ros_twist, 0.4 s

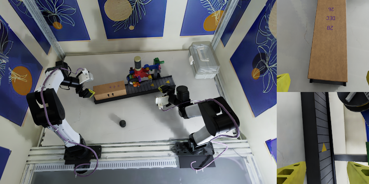R 325 -144 91, 68 61 -39, 50 0 87, 50. L 354 266 148, 23 -65 -73, -96 -29 -4, 93. Camera -196 -23 941, 53 1 -85, -3 -100 -3

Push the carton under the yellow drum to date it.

right_twist: {linear: {x: 0.008, y: -0.104, z: 0.043}, angular: {x: 0.26, y: 0.38, z: -0.52}}
right_gripper: {position: 0.050}
left_twist: {linear: {x: -0.045, y: 0.055, z: 0.078}, angular: {x: 0.03, y: 0.04, z: 0.71}}
left_gripper: {position: 0.093}
